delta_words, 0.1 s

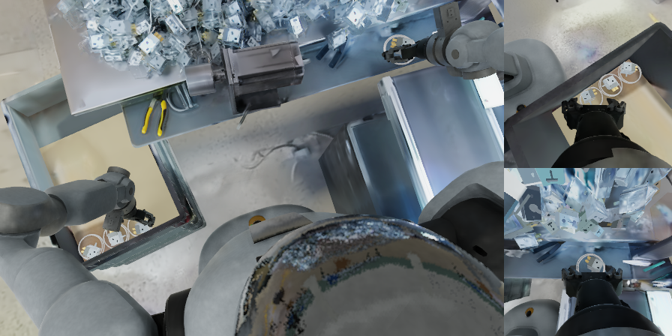R 386 959 488, -14 89 44, 95 -1 32, 86. L -374 1284 42, -5 96 -27, -99 -1 16, 92. Camera 910, 0 98 17, 100 0 0

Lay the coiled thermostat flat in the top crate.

R up 47 near 22 tipleft 1 close 19 L right 1 up 50 away 16 tipaway 1 tipright 1 open 6
